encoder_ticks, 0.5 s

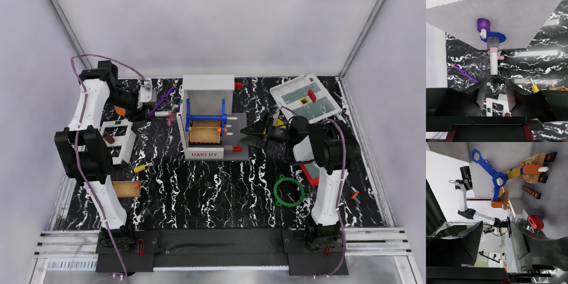R joints 7 120 41 77 -66 88, 344 -90 133, 30 95 0, 2 -1 -100, 62. L joints 4 111 105 -76 47 98, 405 245 190, 15 -72 -68, -98 0 -22, 42. Camera -183 11 959, 52 1 -86, 0 -100 -1
2123,3409,2518,2923,1299,3044,62,2096,3316,3237,1182,2582,3157,42

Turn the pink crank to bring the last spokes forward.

2123,3409,2518,2923,1299,3044,63,2057,3292,3184,1284,2567,3096,42
